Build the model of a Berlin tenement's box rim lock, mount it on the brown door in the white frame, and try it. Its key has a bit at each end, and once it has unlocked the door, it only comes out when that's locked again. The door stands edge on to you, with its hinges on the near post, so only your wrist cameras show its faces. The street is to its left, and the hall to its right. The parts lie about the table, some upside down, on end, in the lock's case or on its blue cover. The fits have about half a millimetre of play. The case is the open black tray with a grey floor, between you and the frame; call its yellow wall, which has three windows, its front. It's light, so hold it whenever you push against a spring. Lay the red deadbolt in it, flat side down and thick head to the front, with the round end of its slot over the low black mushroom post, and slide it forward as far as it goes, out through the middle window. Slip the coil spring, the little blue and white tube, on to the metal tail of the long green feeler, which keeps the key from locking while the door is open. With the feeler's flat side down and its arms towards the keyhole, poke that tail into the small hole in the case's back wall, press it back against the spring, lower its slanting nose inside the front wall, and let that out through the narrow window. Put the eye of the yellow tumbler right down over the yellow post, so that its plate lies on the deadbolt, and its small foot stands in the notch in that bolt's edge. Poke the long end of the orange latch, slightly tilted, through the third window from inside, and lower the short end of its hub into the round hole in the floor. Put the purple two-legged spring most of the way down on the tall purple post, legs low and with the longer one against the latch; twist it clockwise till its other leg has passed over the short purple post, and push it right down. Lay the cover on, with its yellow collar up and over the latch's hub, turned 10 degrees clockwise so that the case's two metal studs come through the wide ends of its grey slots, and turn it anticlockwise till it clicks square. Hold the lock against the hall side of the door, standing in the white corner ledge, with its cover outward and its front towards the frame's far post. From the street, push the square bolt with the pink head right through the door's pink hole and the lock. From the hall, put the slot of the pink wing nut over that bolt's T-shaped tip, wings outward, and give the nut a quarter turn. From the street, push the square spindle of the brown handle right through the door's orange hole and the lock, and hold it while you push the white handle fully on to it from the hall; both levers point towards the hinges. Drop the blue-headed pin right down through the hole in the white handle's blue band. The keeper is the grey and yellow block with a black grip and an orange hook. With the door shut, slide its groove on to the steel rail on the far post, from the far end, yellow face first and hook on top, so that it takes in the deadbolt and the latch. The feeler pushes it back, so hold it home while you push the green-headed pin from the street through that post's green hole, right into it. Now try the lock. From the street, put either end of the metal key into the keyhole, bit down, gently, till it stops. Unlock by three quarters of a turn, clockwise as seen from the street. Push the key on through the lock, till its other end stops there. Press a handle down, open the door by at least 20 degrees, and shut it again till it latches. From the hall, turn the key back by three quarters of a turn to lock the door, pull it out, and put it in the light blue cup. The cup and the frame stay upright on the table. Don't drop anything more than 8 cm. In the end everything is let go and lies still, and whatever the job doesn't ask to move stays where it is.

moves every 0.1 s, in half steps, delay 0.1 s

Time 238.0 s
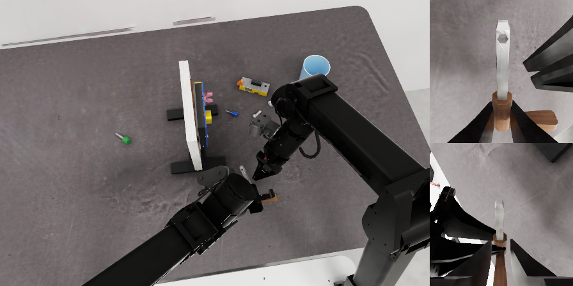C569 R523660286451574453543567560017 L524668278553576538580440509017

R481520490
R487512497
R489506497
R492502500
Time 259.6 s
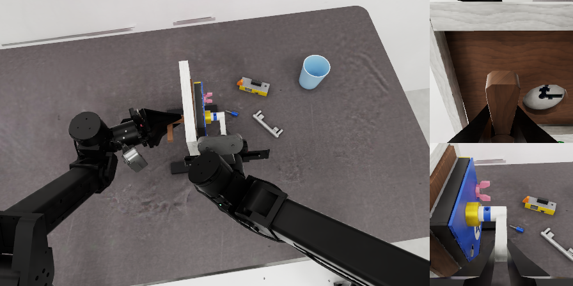C569 R503644309493547588600499508010 L480644317595500532499600501017

L515500502
L517500502
L517500502
L515500502
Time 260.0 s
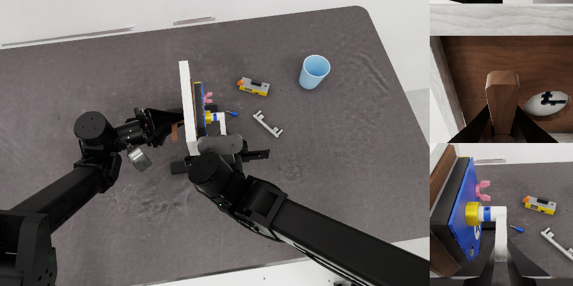C569 R503644309493547588600499508010 L483644317595500532499600501017

L509500502
L504500501
hold
L502500501
hold
L502500501
hold
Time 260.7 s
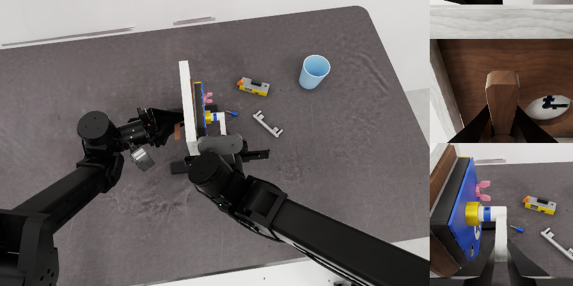C569 R503644309493547588600499508010 L484644317595500532499600501017

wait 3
L500500500
R500500500500500500514
R500500500500500500509
R500500500500500500506
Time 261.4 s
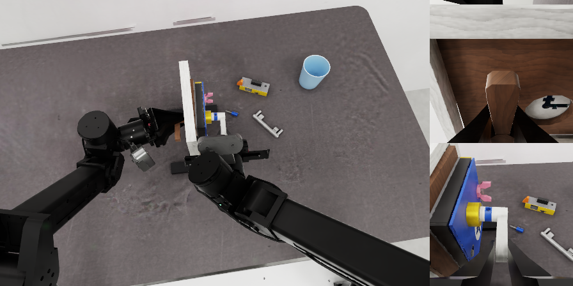C569 R503644309493547588600499508012 L484644317595500532499600501017

R504504499
R504504499
R504504499
R508490475
R511476452497498497500
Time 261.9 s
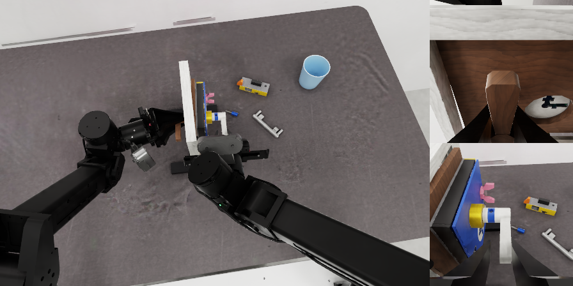C569 R503644309493547588600499509019 L485644317595500532499600500017

R548460468487474482500
R583458496478452470500
R567504537473436465504
R522556554471424464500
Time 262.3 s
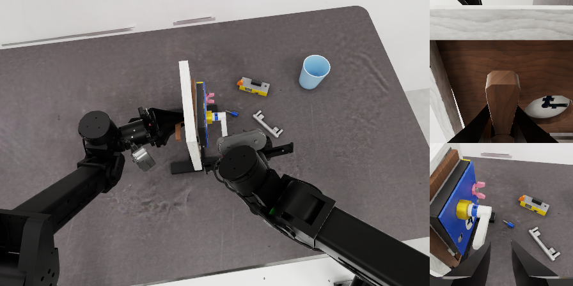C569 R511637305485554583597494522019 L485644317595500532499600500017

R493592564473428474500
R486590567480436484500
R491584572487444497500
R497582573491446504500
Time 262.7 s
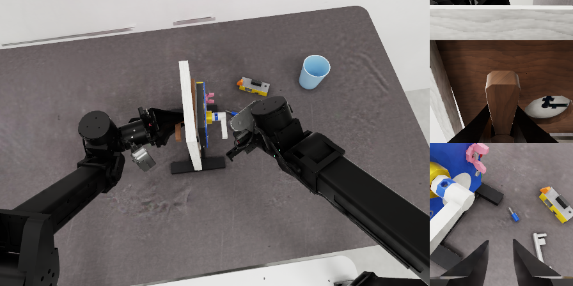C569 R515651317466572560579487560023 L485644317595500532499600500017

R511580571496448509500
R519580567499450515500
R517570553502458516500
R508562539504466516500
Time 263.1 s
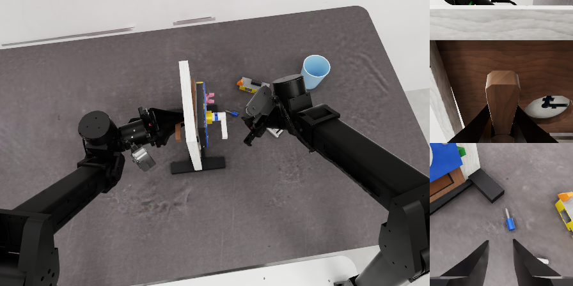C569 R520670332445573541557497582023 L485644317595500532499600500017

R487546524504480509500
R477538516505490505500
R480518509503494503500
R488506503
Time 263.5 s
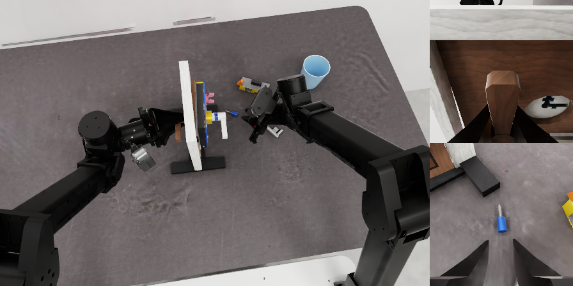C569 R519680337438570535548498588023 L485644317595500532499600500017

R496500501
hold
hold
hold
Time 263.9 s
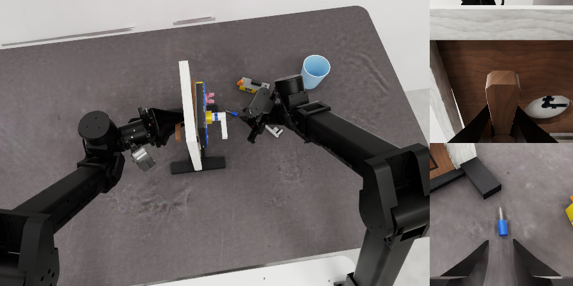C569 R518680337438570535547498588023 L485644317595500532499600500017

hold
hold
hold
hold
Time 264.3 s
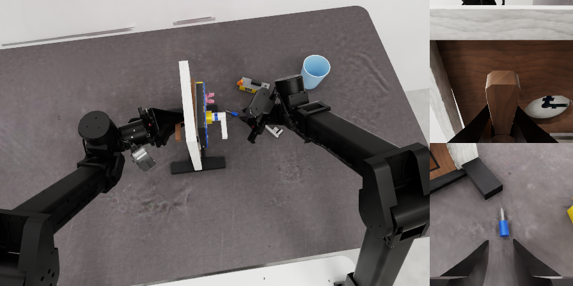C569 R518680337437569535547498588023 L485644317595500532499600500017

R488514509504492499500
R476528520508482498500
R477528514506486499500
R481520505502492500500
R484508504
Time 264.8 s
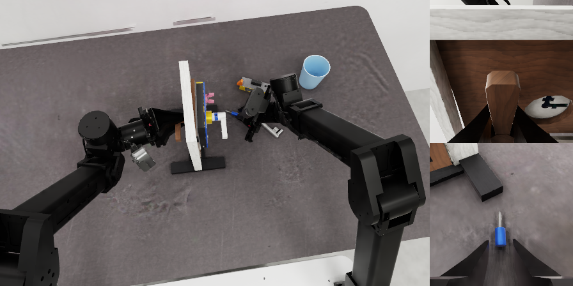C569 R515685340435569532540495591023 L485644317595500532499600500017

R488506503
R494504499
hold
R498500500500500500477
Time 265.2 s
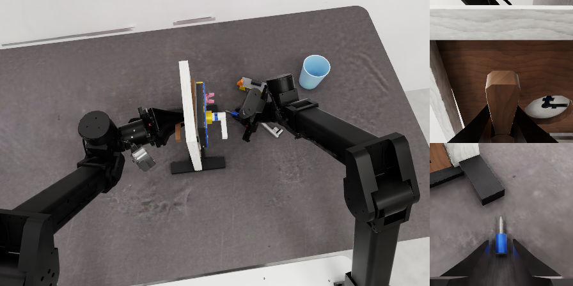C569 R514686340434568532539495592023 L485644317595500532499600500017

R500500498500502498477
R500502498500500498489
R500502500500502498490
R502502500500502500490
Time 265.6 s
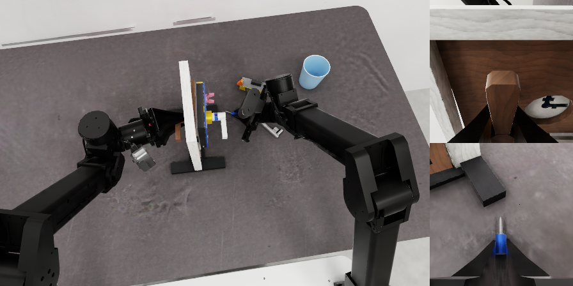C569 R513686340434568532539495592010 L485644317595500532499600500017

R502502501500502500490
hold
hold
hold
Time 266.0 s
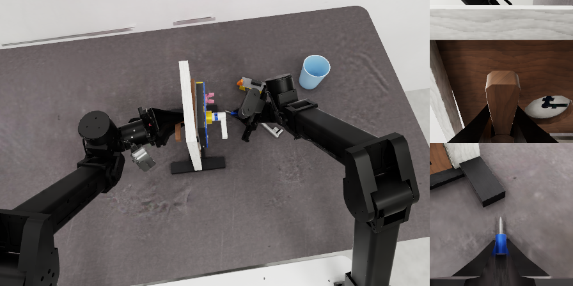C569 R513686340434568532539495592010 L485644317595500532499600500017

hold
R502472500
R504444499498502499490
R500422502474522511490
R499416506450544525490
R502424500431558529490
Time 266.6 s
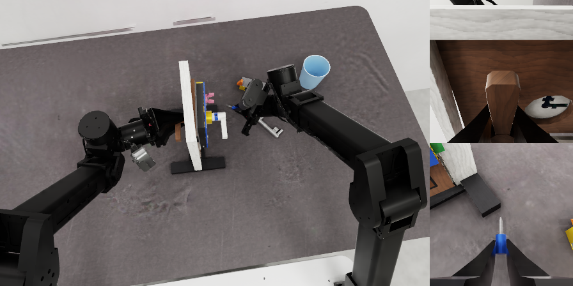C569 R514678341435569532544499590010 L485644317595500532499600500017

R502426491425562531490
R501424485425562531490
R502422483425564531490
R505420478425564529490
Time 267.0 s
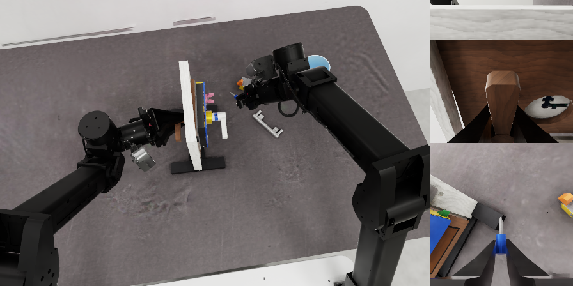C569 R514663342436572527573546551010 L485644317595500532499600500017

R504420476424564527490
R501422469424564525490
R497426464424566525490
R491432457423566523490
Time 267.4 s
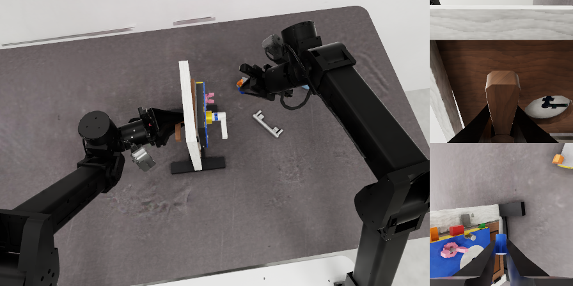C569 R516650340436573522575566500010 L485644317595500532499600500017

R483432455423564521490
R469438448423562521490
R459446442420562520490
R448456439417560516490
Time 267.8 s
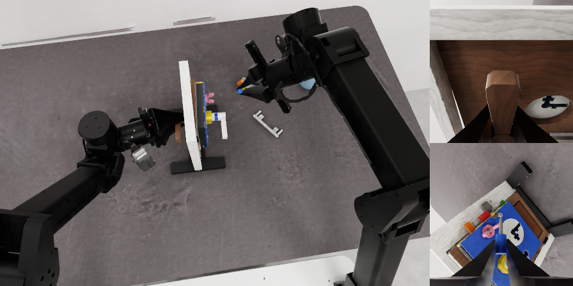C569 R513637332434574513551556435010 L485644317595500532499600500017

R439456437419560516490
R444468442427554512490
R454476447434546508490
R476498469460530506490
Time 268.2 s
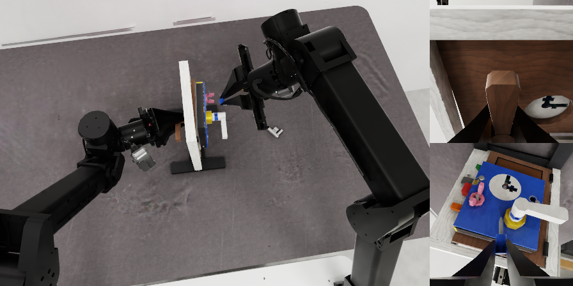C569 R503632322432573503522525406010 L485644317595500532499600500017

R488522484480514503490
R496518499494506501490
R496502501
R498492499
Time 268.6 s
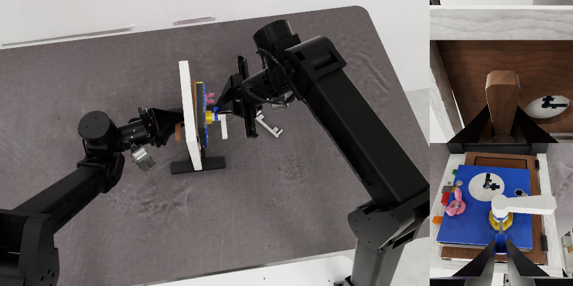C569 R501635319432573499509507401010 L485644317595500532499600500017

R499492496
R499492496
R500494498
R498496499
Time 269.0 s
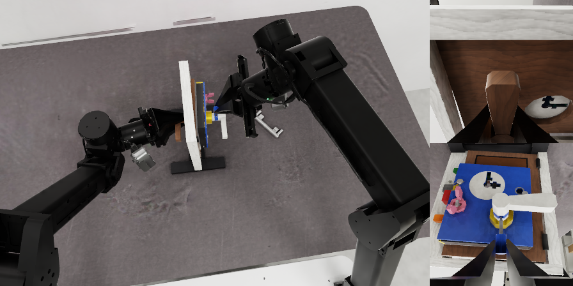C569 R500635319431573499508507401010 L485644317595500532499600500017

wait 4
R500504500
R500512500499500502490
R500516502
R500516502499498504490
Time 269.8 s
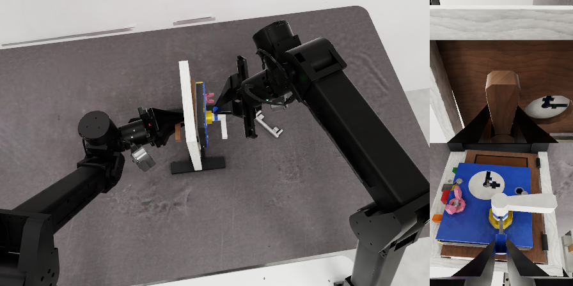C569 R500635319431572500508507401010 L485644317595500532499600500017

R500516500
R498514500
R498508500
hold
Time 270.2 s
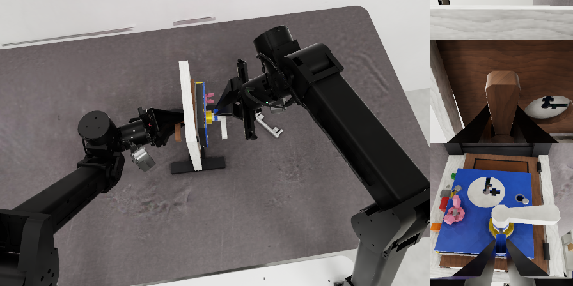C569 R500638319430572499509507401010 L485644317595500532499600500017

hold
hold
R500500498 L494502499
R500498498 L487502499
R500498500498500500514 L490500500
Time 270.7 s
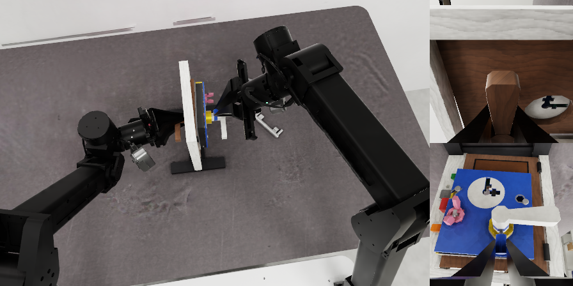C569 R500638319430571499509507401010 L485644317595500532499600500017

R502500500498502499508 L492500502
R504502499498502499505 L494502501
R502504500
hold
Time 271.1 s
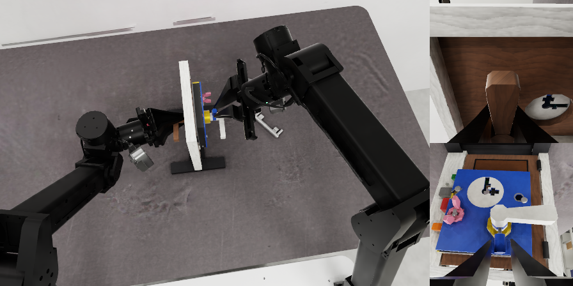C569 R500638319429571498509507401018 L484644317595500532499600501017

hold
hold
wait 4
L500500500
L500500500500500500514
